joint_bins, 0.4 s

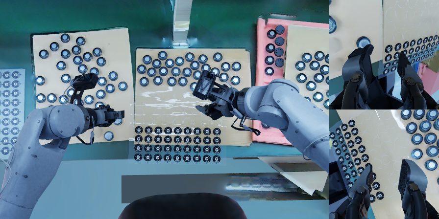R joints -29 -42 14 -88 -22 -26 35, 448 -93 132, 18 68 -71, 90 -41 -16, 39. L joints 68 -61 -66 -93 23 19 -66, 420 149 91, 23 -51 -83, 2 -85 53, 33. Camera 192 12 1292, 20 0 -98, -1 -100 0

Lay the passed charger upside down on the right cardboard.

108 129 135 136 108 100 60 85 119 129 156 120 167 151 131 72
